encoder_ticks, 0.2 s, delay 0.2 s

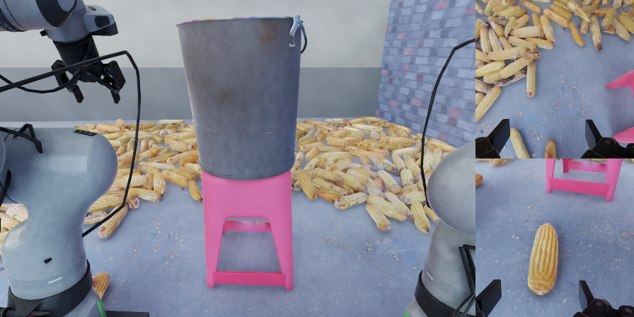R joints 41 -83 128 -141 49 130 99, -93 -18 59, 79 24 -56, 29 -96 0, 88. L joints 4 -64 5 -162 1 126 8, 347 377 490, 48 0 -88, -2 -100 -1, 88. Camera -415 4 617, 94 4 -33, 4 -100 0
2518,1106,3501,442,2607,3528,3179,88,2097,1317,2108,199,2065,3486,2135,88

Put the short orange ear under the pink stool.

2436,1095,3562,466,2621,3603,3193,87,2097,1317,2108,199,2065,3486,2135,88
